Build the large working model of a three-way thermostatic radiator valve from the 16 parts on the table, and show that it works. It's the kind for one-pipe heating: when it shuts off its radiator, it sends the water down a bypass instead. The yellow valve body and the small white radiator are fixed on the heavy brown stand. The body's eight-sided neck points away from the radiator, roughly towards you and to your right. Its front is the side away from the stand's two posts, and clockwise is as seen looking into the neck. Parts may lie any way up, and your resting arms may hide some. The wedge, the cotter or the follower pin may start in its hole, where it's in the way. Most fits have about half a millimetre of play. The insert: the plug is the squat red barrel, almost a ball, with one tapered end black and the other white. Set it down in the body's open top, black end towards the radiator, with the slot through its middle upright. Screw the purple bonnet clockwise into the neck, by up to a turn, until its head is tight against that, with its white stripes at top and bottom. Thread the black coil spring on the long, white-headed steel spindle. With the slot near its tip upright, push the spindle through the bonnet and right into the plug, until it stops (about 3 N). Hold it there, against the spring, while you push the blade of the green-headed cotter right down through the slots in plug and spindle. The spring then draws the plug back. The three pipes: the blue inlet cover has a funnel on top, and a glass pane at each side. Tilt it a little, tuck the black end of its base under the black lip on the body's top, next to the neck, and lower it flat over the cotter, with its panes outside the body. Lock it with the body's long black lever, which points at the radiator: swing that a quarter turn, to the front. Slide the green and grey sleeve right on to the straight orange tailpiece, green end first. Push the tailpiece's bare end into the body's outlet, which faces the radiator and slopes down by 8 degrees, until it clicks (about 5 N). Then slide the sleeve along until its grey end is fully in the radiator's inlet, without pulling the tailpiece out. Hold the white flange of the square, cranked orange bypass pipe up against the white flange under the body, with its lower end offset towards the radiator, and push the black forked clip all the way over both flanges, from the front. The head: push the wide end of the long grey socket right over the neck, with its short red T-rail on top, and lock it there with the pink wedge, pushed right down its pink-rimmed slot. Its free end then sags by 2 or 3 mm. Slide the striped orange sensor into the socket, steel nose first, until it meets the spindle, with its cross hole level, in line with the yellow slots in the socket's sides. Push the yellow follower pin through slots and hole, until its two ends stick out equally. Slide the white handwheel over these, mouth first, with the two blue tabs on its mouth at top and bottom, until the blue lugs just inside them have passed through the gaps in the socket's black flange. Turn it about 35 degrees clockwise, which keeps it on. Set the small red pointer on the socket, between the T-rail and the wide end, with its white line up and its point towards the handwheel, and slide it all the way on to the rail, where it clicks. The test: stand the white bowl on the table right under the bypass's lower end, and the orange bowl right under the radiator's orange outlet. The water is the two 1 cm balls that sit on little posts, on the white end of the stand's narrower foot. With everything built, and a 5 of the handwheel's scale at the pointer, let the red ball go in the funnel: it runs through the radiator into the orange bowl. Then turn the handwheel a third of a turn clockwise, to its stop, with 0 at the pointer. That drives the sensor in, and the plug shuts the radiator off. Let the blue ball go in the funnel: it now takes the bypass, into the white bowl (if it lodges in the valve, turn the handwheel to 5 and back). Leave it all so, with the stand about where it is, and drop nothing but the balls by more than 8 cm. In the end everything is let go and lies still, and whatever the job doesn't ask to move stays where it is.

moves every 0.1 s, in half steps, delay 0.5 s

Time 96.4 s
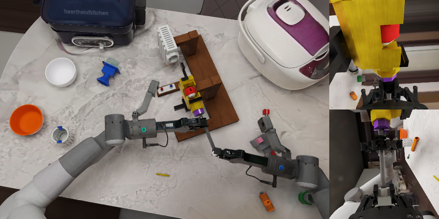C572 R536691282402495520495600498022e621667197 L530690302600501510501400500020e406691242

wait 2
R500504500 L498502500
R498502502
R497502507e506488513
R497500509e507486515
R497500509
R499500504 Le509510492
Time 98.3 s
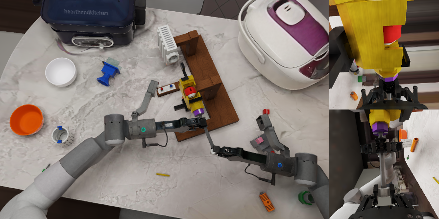C572 R536691284402496520495600497022e621666199 L530690302599501510501400500025e407692240

R496500513 L473504498e493502481
R496500513 L471500499
R496500513 L469502499
R497500509e502492514 L480502499
R496500511e503490518 L490502500
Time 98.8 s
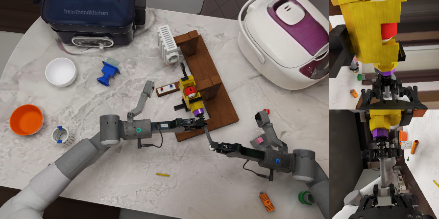C572 R534691287402496520495600497022e621666203 L525690302600501510501400500031e404691238

R494500513 L496502501
R494500513
R496500513
R496500513 Le507508495
R494500513 Le509510494
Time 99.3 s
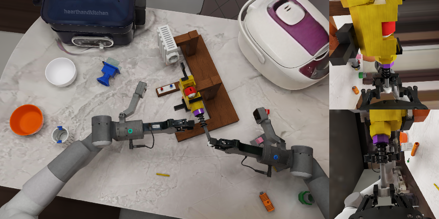C572 R533691290402496520495600497022e620667205 L520690301600501510501400500031e402690235

R496500511e503490516
R499500504e504488512
hold
hold
hold
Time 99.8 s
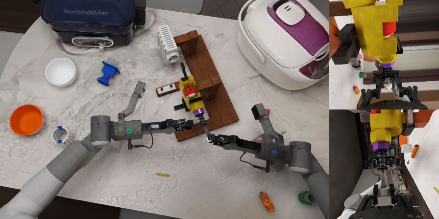C572 R532691293402496520495600497022e620667208 L520690301599501510501400500031e402690235

hold
hold
hold
hold
R500500500500500500514 L479506493507498503495
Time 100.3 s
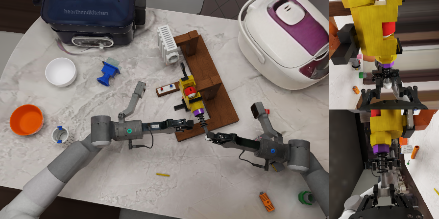C572 R532691294402496520495600497022e620667210 L520690301599501510501400500031e402691234

R500500500500500500512 L457512487515494506495
R500500500500500500511 L421524476526488512500
L396532469535484515500
R498498500500506502500 L384538462533484517500
R498498498500510500500 L384540460529486516500
R497500492500518500500e516470475 L384540460524488512500e446410430
R497498494500524500500e517464469 L386542460520492511500e458412442
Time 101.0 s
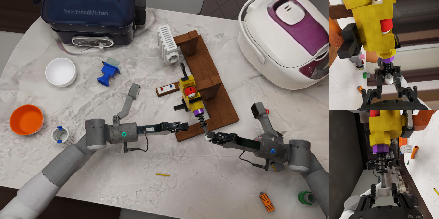C572 R532691294402496520495600497032e621666209 L512692299599503515505401488027e397686227

R496502488498524498500 L386542462513494508500
R496502488498526498500 L383544465507498507500
R496502487498526500500 L382544463505498507500
R494502487498524500500 L383542465508498509500
R494500489498520500500 L383542465515490516500e509484434
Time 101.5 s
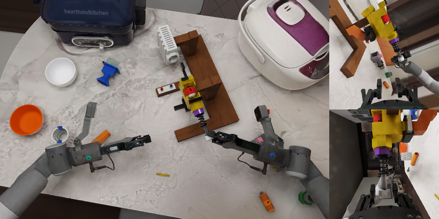C572 R532691294405496531495600499033e622663206 L485699291596507528517408464027e382669211

R494500491498516500500 L381538467522484523500e520498410
R497500492498508500500 L379534465529476528500
R497500494 L381530467536472535500
L380528463537470539500
Re497510492 L380528463537470541500e563514401
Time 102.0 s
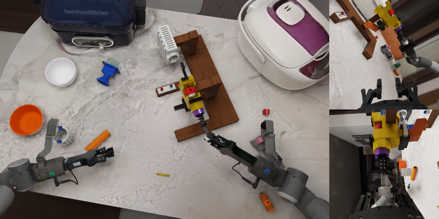C572 R532691293415497553496600500033e625656198 L457708282595510531524414454027e378653201

R498498498500500500466e497510492 L380528463537472543500e567526414
R498498498500500502466 L381522467539472540500
R498498500500500502478 L383522467539474542500
R498500500500500500478 L381524465537476543500
R498500500500500500478 L406518473528482532500
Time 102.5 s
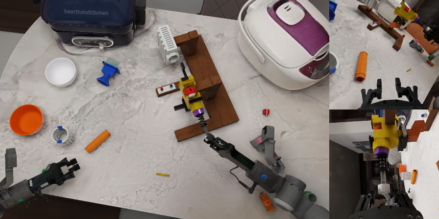C572 R532691292418498557497600499033e626654197 L427716273581524554557443440027e386653178

L434512482520486523500
L468506493512494510500
L490502500
L501498504
hold
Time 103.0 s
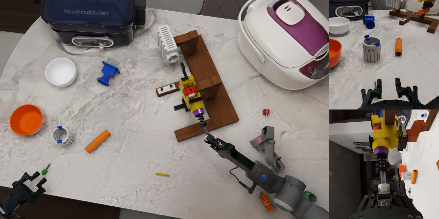C572 R532691292418498557496600499022e625655196 L398723263556528578582490444027e400659163

hold
hold
hold
hold
hold
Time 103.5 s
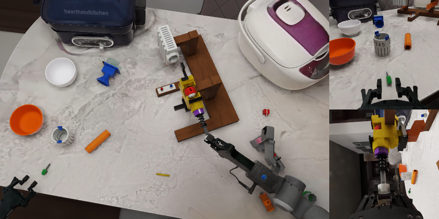C572 R532691292418497557496600499022e625655196 L391724262551526582585500447027e402661162

L510514514491492506500
L518528523483486509500
L518522511487492506500
L515518508488492504500
L512520510487490506500e520504487
L516518510488492504500e522510486
L508510513492492503500
L506508509494496503500
L505508503498498502489
L502512502498498500489e512518500
